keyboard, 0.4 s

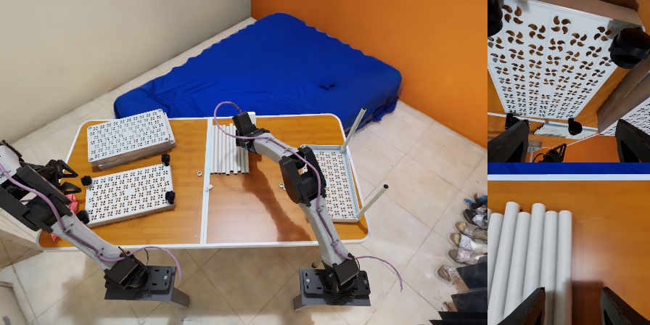R 6 891 698, -4 73 69, 100 1 4, 38. L -582 797 428, 43 87 24, -47 -1 88, 61. Camera 947, -1 85 53, 100 1 0

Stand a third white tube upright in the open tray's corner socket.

R> d1 f11 s1
